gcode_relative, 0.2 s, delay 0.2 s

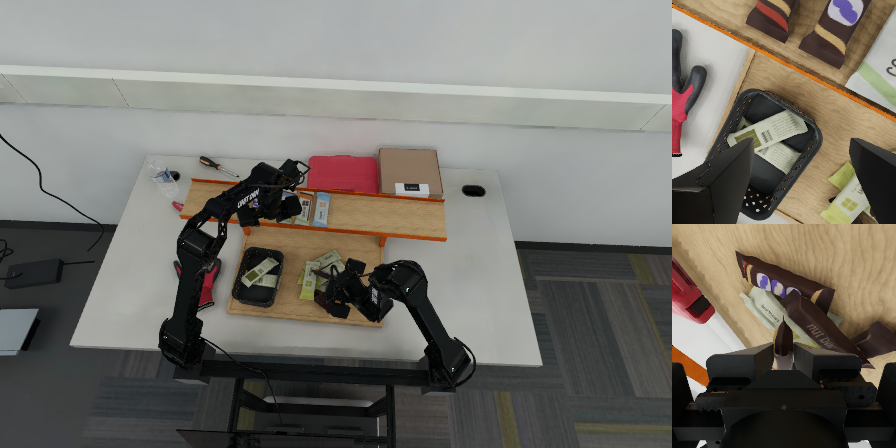R 275 -45 95, 59 44 -67, -80 27 -53, 19. L 393 185 241, 4 20 -98, 42 -89 -17, 55. Camera -164 -39 1213, 51 1 -86, 7 -100 3

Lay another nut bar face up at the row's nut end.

T1 G91 G1 X2.8 Y27.6 Z10.4 A-3.3 B-3.4 C-1.8 S5.5
T2 G91 G1 X-9.6 Y-6.2 Z-2.1 A0.7 B1.2 C2.2 S54.0
